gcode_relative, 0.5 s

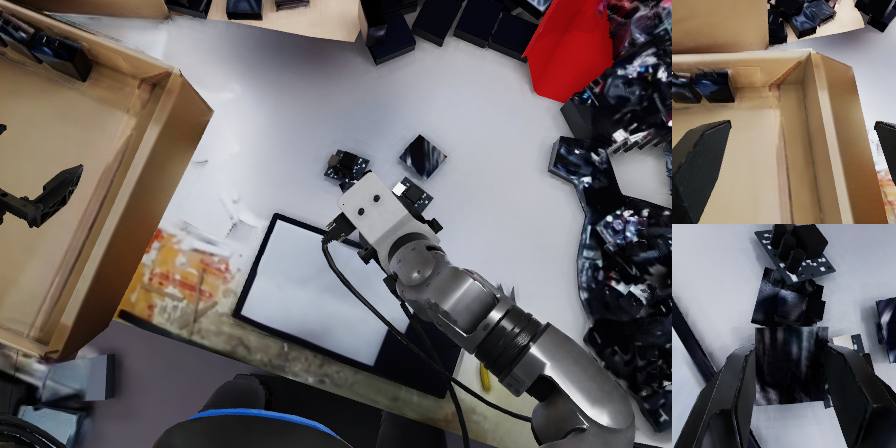R 303 -53 22, 53 32 -79, 70 -69 19, 36. L 291 271 204, 73 -34 -60, -37 -93 7, 82. Camera 129 -21 888, 18 2 -98, 10 -99 0

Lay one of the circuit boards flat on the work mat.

T1 G91 G1 X-3.7 Y0.5 Z21.4 A0.2 B-0.3 C0.0 S28.6
